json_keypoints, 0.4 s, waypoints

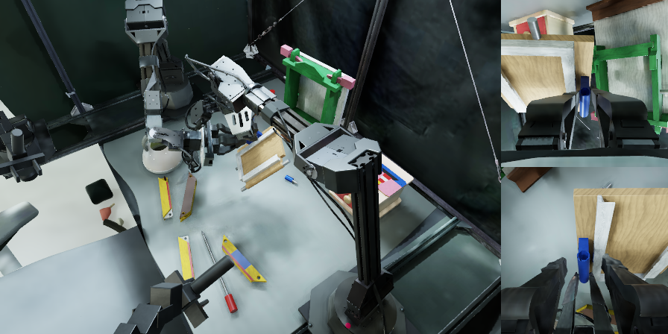R 31 -9 207, 30 1 -95, -42 -89 -14, 34. L 8 6 180, 89 -37 -25, 41 90 11, 11. Camera -311 -529 794, 35 55 -76, 84 -55 -1
{"right": {"points": [-5.1, -10.2, 321.3, 42.8, 14.7, 210.8, 20.0, -33.3, 203.1]}, "left": {"points": [-99.1, 51.0, 210.5, 14.4, 20.2, 182.2, 1.6, -8.0, 178.6]}}

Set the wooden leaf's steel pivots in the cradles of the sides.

{"right": {"points": [-1.9, -12.7, 325.1, 38.3, -2.1, 212.1, 29.8, -20.0, 209.2]}, "left": {"points": [-99.0, 51.1, 210.3, 12.2, 15.3, 181.4, 4.0, -2.8, 179.1]}}
